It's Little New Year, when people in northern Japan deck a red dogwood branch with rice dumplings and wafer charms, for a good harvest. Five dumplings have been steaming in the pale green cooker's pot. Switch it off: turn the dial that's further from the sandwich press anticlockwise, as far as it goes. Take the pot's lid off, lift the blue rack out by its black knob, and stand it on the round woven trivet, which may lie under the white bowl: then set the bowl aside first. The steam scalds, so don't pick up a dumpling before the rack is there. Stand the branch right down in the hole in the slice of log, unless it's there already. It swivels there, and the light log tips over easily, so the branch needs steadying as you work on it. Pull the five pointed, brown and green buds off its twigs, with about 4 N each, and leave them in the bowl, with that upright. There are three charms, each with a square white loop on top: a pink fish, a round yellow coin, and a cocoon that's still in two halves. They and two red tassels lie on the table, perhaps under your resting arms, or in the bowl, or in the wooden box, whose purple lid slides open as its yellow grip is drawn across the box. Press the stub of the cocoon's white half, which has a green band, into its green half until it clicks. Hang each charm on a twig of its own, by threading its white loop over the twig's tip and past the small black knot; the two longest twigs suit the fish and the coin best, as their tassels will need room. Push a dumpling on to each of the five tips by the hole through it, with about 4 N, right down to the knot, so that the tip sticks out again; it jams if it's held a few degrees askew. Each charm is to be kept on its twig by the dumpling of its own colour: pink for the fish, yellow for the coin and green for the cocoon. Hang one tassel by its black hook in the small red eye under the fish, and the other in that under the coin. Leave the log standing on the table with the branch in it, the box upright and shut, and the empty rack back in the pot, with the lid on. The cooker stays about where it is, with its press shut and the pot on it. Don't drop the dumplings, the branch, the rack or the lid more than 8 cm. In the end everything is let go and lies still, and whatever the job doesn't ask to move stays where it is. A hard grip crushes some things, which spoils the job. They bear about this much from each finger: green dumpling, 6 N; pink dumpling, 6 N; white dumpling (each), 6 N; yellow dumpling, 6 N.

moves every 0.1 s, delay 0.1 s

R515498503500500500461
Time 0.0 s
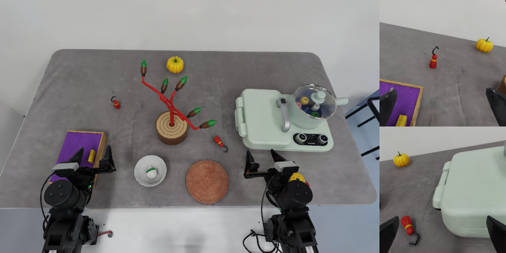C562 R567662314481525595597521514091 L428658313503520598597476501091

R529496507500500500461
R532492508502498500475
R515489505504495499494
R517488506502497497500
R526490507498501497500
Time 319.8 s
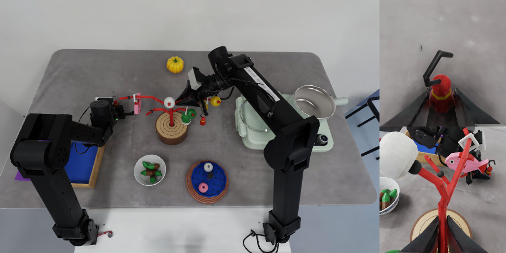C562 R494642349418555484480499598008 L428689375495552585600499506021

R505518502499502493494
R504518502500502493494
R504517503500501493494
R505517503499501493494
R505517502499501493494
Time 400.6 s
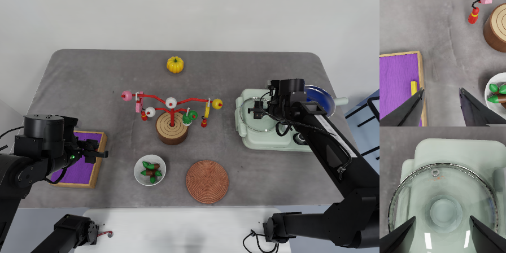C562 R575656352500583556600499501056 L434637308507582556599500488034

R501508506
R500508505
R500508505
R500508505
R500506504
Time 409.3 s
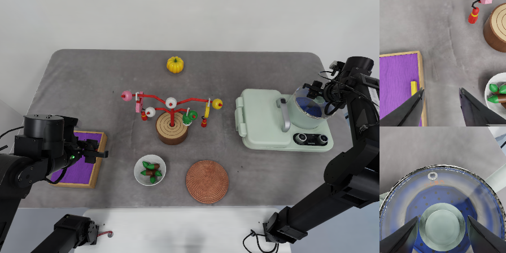C562 R627650363523584550591499459051 L434637308507582556599500488034

R499498501
R499498501
R499498501
R499498501
R499498501
R499498501
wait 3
R500499500500500500460
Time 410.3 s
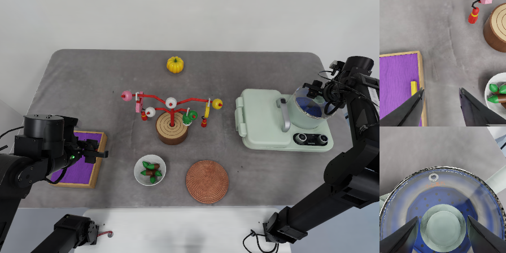C562 R627650363523583550591499459051 L434637308507582556599500488034

R500500500500500500460
R500500500500500500464
R500500500500499500472
R500500499500499500472
R500500499500500500472
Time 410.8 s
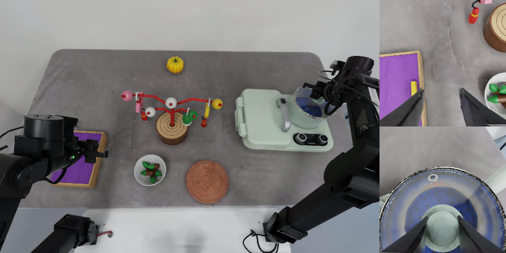C562 R627649363524583551591499459030 L434637308507582556599500488034

hold
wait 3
R500493500
R500485500
R501485501
R503489505
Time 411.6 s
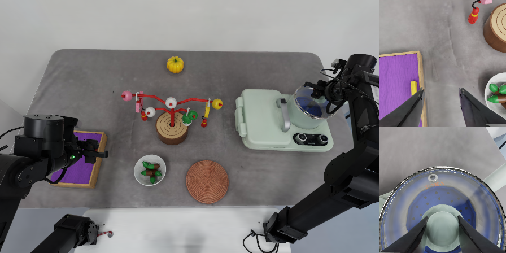C562 R627647363523584549591499459030 L434637308507582556599500488034

R503499505
R502504504
R502505504
R502504504
R503503505
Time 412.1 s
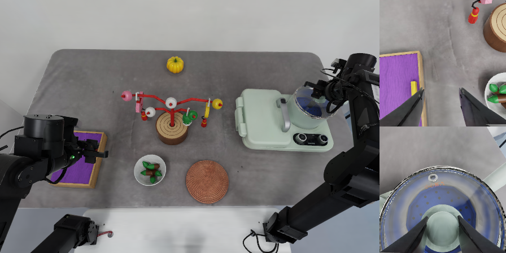C562 R627648363523584549591499459030 L434637308507582556599500488034

R503503505
R502501505
R502499503
R502499503
R502500503
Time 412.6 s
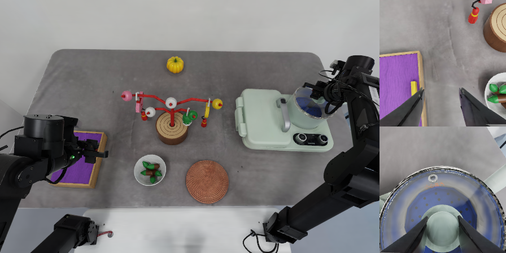C562 R627649363523584550591499459030 L434637308507582556599500488034

R501499503
R502499503
R501499503
R501499503
R502499503
R501499503
R502499503
R502499503
R501499503
R502499503
R501500503
R501499503
R502499503
R502499503
R501499503
R501499503
R502499503
R501499503
R501499503
R502499503
R502499503
R502499503501499499523
R501499503501499499523
R501499503501500499518
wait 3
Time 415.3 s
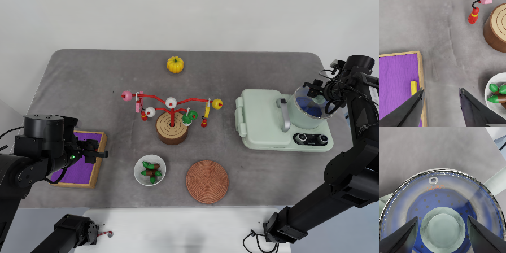C562 R627649364524583551591499459051 L434637308507582556599500488034

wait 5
R500503498
R499504497
R499503497
R500498499
hold
hold
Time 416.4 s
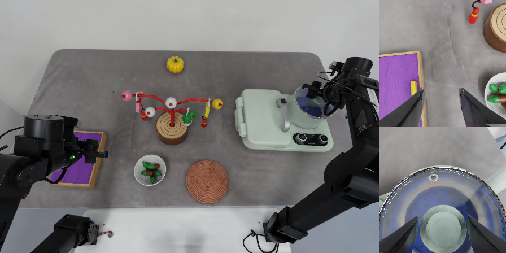C562 R627650363524583550591499459051 L434637308507582556599500488034

hold
hold
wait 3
R500500499500500501460
R500500499500500501460
R500500499500500500463
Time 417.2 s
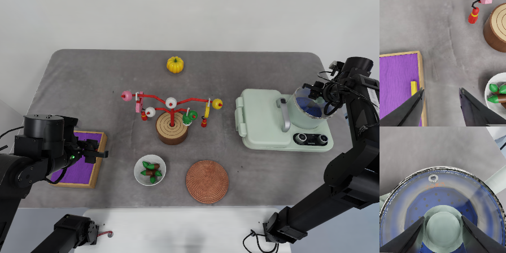C562 R627649363524583551591499459034 L434637308507582556599500488034

R499502499499499500472
R499502500499499500472
R499502500500499501472
R499502500
R499502500
R499502500
R499502500
R499502500
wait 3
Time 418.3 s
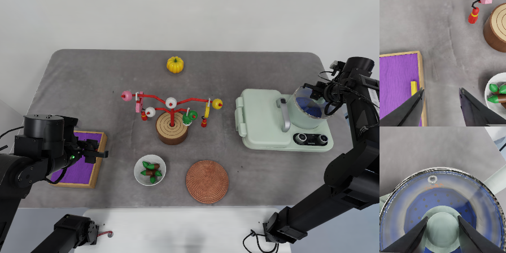C562 R627649363524582551591499459030 L434637308507582556599500488034

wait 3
R499495500
R499488500
R500484501
R502480503
R505485505502501497490
R505493505502501497490
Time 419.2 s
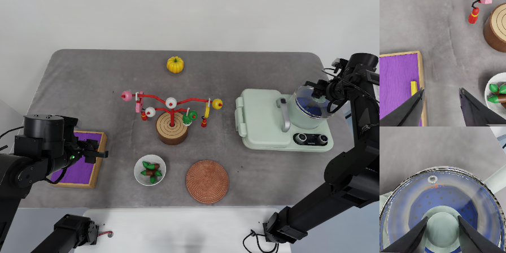C562 R626647363521584550592501460030 L434637308507582556599500488034

R505499504501501497490
R505499504502501497490
R505497505503501496490
R505497505503501496490
R505498504503501496490
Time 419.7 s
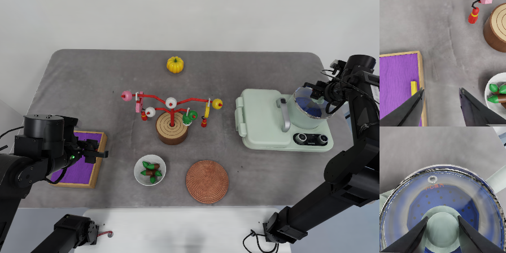C562 R627649363521585549592501460030 L434637308507582556599500488034

R504498503502501497490
R504497503501501497490
R504497503501501497490
R504497503501501497490
R504497503501501497490
R504497503501501497490
R504497503501501497490
R503497503
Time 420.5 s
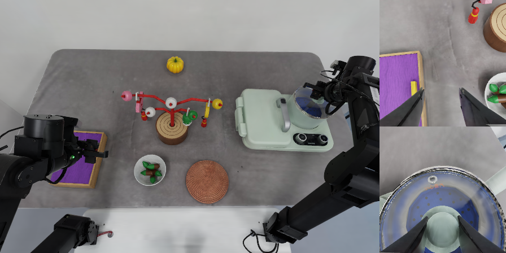C562 R627649363521584550592501460030 L434637308507582556599500488034

R503497503
R503497502
R502498501
R502498501
R502498501
R502498501
R502498501
R502498501
R502497501
R502498501
R502498501
R502498501
R502498501
R502498501
R502498501
R502498501500501499523
R502498501500501499523
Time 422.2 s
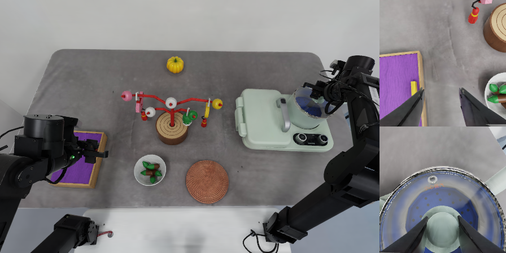C562 R627649364523583551592500460031 L434637308507582556599500488034

R501499500500500500518
R496503496498499503500
R495504496498499503500
R495505495498499503500
R495505495498499503500
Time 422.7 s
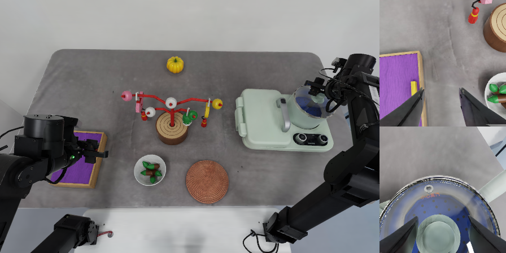C562 R629648365526581552591498458051 L434637308507582556599500488034

R494505495498499503500
R495504495498499503500
R495504495498499503500
R494503495498499503500
R494503495497499503500
R494504495497499503500
R494504494497499503500
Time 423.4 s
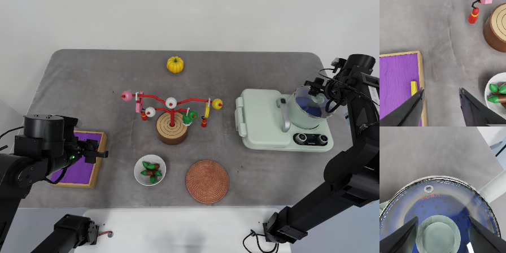C562 R629648366526581552591497458051 L434637308507582556599500488034

R494505494497499504500
R494505494497499504500
R494505495498499504500
R495505495498499503500
R495505495498499503500
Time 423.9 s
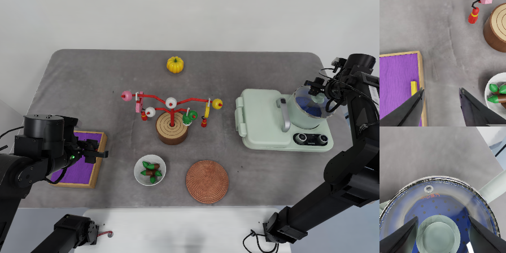C562 R629648365526581552591497458051 L434637308507582556599500488034

R495505495498499504500
R494504495498499504500
R494504494498499503500
R495504494497499503500
R495503495498499503500
R495503495498499504500
R494504495498499504500
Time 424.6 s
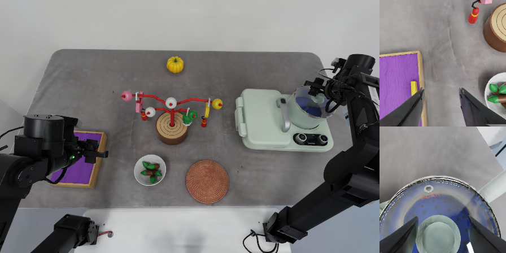C562 R629648366526581552591497458051 L434637308507582556599500488034

R494504495498499503500
R495504494497499503500
R495504495497499504500
R494504495498499504500
R494505494498499504500
R495505494497499503500
R495504495498499503500
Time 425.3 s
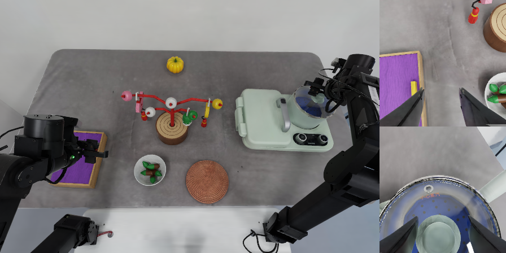C562 R629648365526581552591497458051 L434637308507582556599500488034

R495504495498499503500
R494504495498499504500
R494504494498499504500
R494504494498499504500
R491491487497499503500
R487478480498499503500
R477479473498497503500
R469489470498494503500
R467499471496493504500
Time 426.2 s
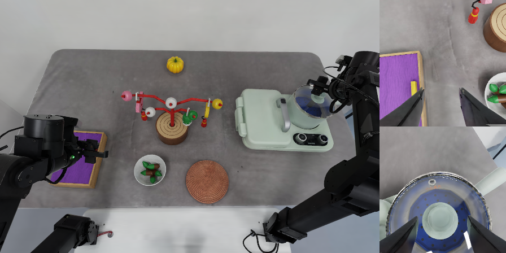C562 R625640360526580553591497460051 L434637308507582556599500488034

R467502471496492504500
R464502471497491504500
R463503470497489503500
R473503478498492503500
R474503478498492503500
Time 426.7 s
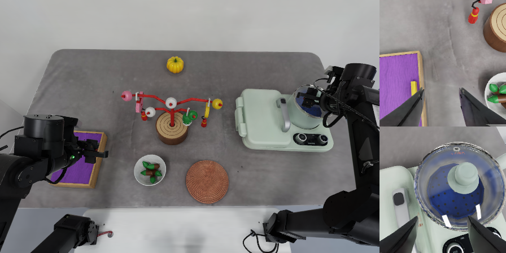C562 R612639349520581555595497470051 L434637308507582556599500488034

R469503474497490503500
R463501470498487504500
R473502478497491504500
R473503478497491503500
R468504473497489503500
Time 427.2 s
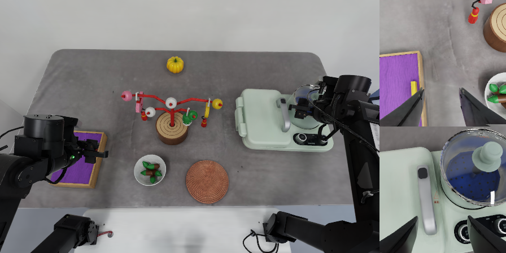C562 R602639340513581557598497482051 L434637308507582556599500488034

R463502468497487503500
R473503477497490503500
R474504476497491503500
R469504472497490503500
R464502467497488503500
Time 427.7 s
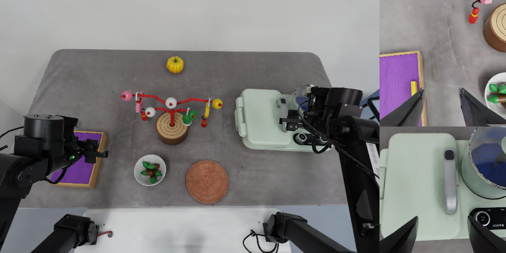C562 R590638331506581558600496496051 L434637308507582556599500488034

R474504475496491503500
R475505475496492503500
R470504472496491503500
R468503468496490503500
R477504474496494503500
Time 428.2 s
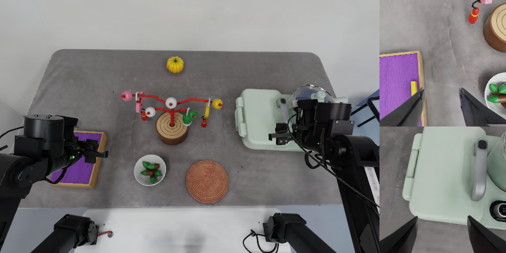C562 R579637323498581559600496509051 L434637308507582556599500488034

R481505477496496502500
R482505478496497502500
R484504479496497502500
R487505481496498502500
R489505483496498502500
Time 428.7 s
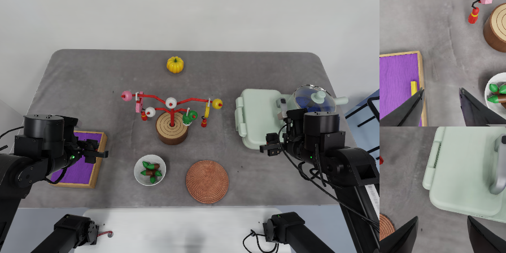C562 R570637315492581558598497517051 L434637308507582556599500488034

R491505484496498502500
R493505485496499502500
R493505485496499501500
R493505485496498501500
R493505485496498501500
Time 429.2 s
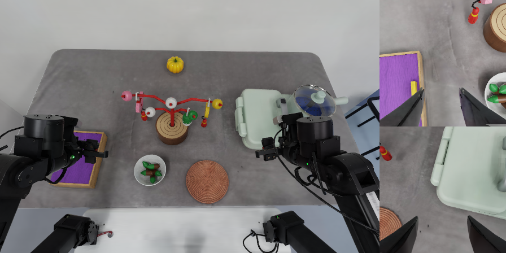C562 R566637312491581558598497520051 L434637308507582556599500488034

R495505487496499502500
R498505490496500502500
R499505491496500501500
R499505491496499501500
R499505491496499501500
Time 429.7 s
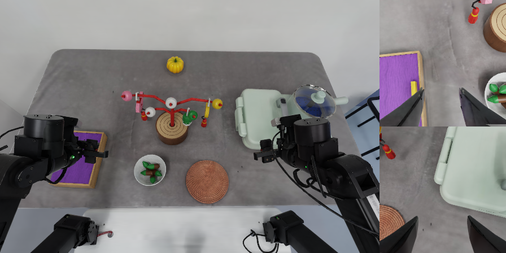C562 R565637311490581558598497520051 L434637308507582556599500488034

R499505491496499501500
R499505491496499501500
R499504491496499501500
R500504490497499501500
R500504490497499501500
R499504491496499501500
R499505492496499501500
R499505491496500501500
R499504491497499501500
